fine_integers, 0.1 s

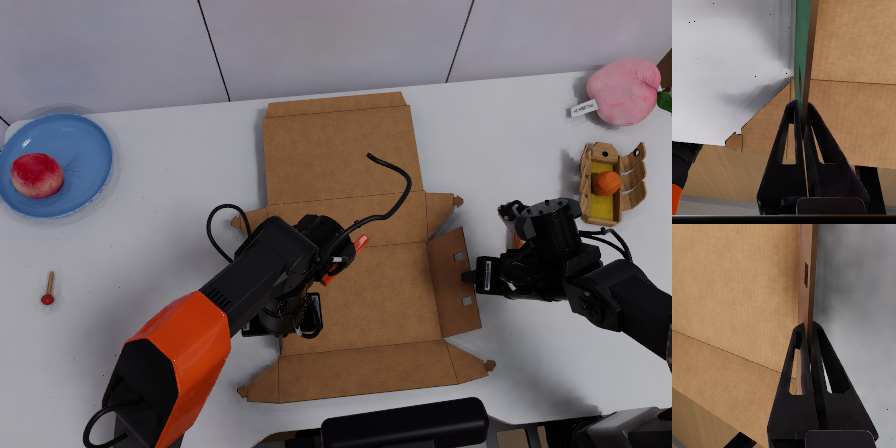R 258 -170 62, 28 52 -80, -2 -84 -55, 2. L 206 115 72, -15 11 -98, -2 -99 -11, 3. Camera 74 50 870, 34 -4 -94, -11 -99 0
25845,-17035,6196,-25406,1348,-3598,245,20610,11451,7159,-30175,94,2357,257

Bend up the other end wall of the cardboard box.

25713,-15237,7012,-27675,895,-3794,0,20547,11491,7274,-30176,71,2338,0
